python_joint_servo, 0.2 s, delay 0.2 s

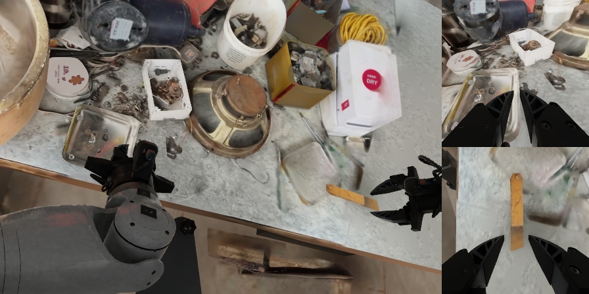R joints 17 10 -40 -75 18 -11 69, 254 -552 20, 10 30 -95, 94 -33 -1, 47. L joints 37 -49 11 -121 -82 5 69, 390 34 15, 74 -18 -65, -29 -95 -7, 21. Camera 148 199 692, 31 -44 -84, -14 -90 41
right.servo_j([0.289, 0.172, -0.695, -1.308, 0.314, -0.194, 1.211])
right.gripper.move(0.047)
left.servo_j([0.654, -0.853, 0.189, -2.111, -1.437, 0.085, 1.212])
left.gripper.move(0.021)

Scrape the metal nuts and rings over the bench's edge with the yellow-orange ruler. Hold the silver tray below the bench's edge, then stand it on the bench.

right.servo_j([0.309, 0.212, -0.617, -1.329, 0.282, -0.176, 1.292])
right.gripper.move(0.048)
left.servo_j([0.623, -0.836, 0.164, -2.174, -1.472, 0.120, 1.246])
left.gripper.move(0.044)
